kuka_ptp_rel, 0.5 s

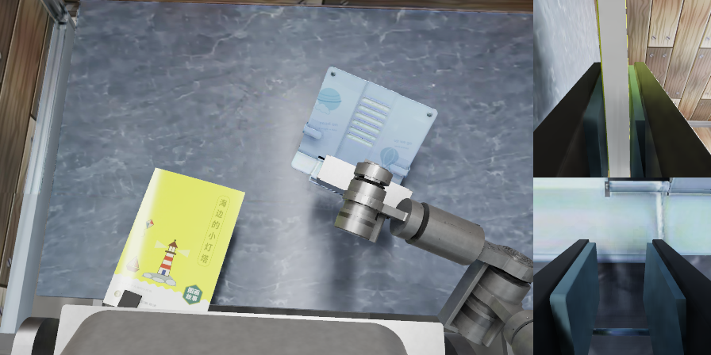R joints 130 -97 21 86 21 -107 -87, 357 -171 43, 22 -9 -97, -38 -92 0, 20. L joints -17 -95 127 -104 8 -50 -59, 126 215 122, 96 -28 -1, 1 0 100, 7. Camera 62 -11 957, 33 2 -94, 5 -100 0

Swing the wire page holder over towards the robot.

R: PTP_REL {A1 0.02, A2 -0.46, A3 -1.12, A4 4.45, A5 1.02, A6 -4.10, A7 3.19}
R: GRIP(18.1)
L: GRIP(0.0)
